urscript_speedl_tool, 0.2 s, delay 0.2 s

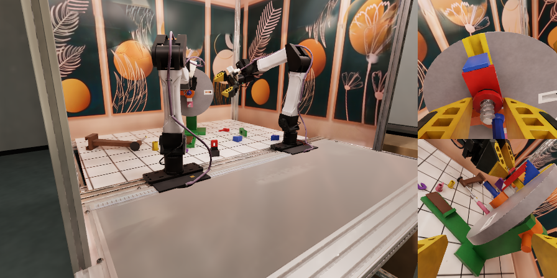R 58 50 1254, -92 28 -27, -39 -64 66, 92. L -105 22 1195, 2 -1 100, 97 24 -2, 31. Camera 328, 0 26 96, 100 0 0

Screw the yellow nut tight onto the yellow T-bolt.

speedl(in_tool([0.000, 0.000, 0.000, 0.00, 0.00, 0.00]), a=5) # right
rq_move(0) # right
speedl(in_tool([0.000, 0.000, 0.000, 0.00, 0.00, 0.00]), a=5) # left
rq_move(97) # left
